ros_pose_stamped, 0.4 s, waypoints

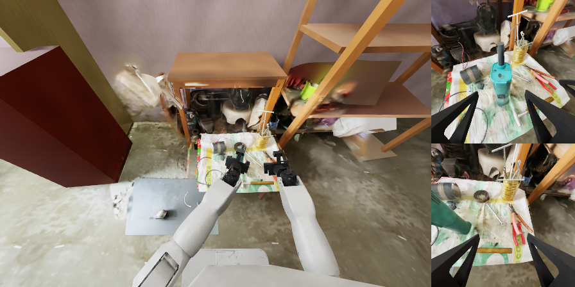R 591 -287 241, 79 -6 -62, 3 -99 13, 89. L 605 -79 269, 83 -31 -47, -36 -93 0, 84. Base. Camera 161 62 968, 63 0 -78, 0 -100 0
right_pose: {position: {x: 0.5908, y: -0.2870, z: 0.2413}, orientation: {x: 0.898, y: 0.042, z: 0.435, w: 0.051}}
right_gripper: {position: 0.0890}
left_pose: {position: {x: 0.6049, y: -0.0791, z: 0.2689}, orientation: {x: 0.842, y: -0.157, z: 0.509, w: 0.092}}
left_gripper: {position: 0.0842}
base: {forward: 0.0000, left: 0.0000, turn_left: 0.000}

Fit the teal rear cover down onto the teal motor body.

right_pose: {position: {x: 0.5908, y: -0.2870, z: 0.2413}, orientation: {x: 0.898, y: 0.041, z: 0.435, w: 0.051}}
left_pose: {position: {x: 0.5952, y: -0.0748, z: 0.2802}, orientation: {x: 0.840, y: -0.156, z: 0.512, w: 0.092}}
left_gripper: {position: 0.0849}
base: {forward: -0.0001, left: 0.0000, turn_left: 0.000}
